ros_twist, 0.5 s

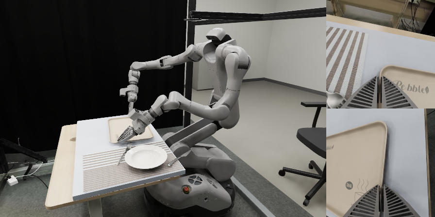R 508 -300 23, 24 51 -82, 4 -85 -52, 6. L 644 75 27, 75 -15 -64, -1 -98 22, 5. Camera 777 1157 611, -32 -88 -34, -94 34 0

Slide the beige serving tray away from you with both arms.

right_twist: {linear: {x: 0.022, y: -0.009, z: 0.000}, angular: {x: -0.01, y: -0.03, z: 0.07}}
right_gripper: {position: 0.002}
left_twist: {linear: {x: -0.003, y: -0.001, z: 0.000}, angular: {x: 0.00, y: 0.00, z: 0.06}}
left_gripper: {position: 0.002}
